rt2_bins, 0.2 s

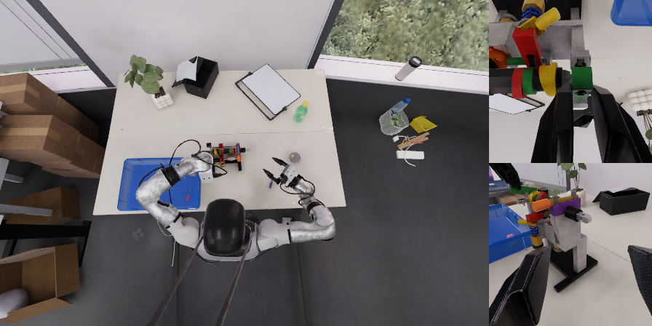R 284 -154 195, 60 80 -7, 80 -60 -1, 59. L 310 103 208, 50 4 -87, -9 100 -1, 14. Camera 19 -43 1053, 30 0 -95, 3 -100 1

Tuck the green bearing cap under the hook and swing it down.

0 128 128 128 128 128 128 72 130 129 129 128 128 128 255
